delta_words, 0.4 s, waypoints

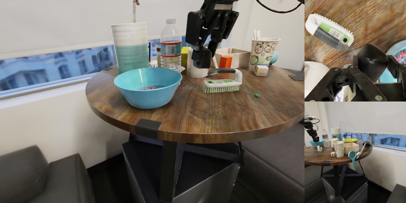R 122 79 379, -13 97 19, -83 0 -56, 48. Camera 193, -3 47 88, 100 6 0

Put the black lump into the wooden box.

R right 91 up 42 away 143 tipnear 6 cw 11 tipright 3 close 40
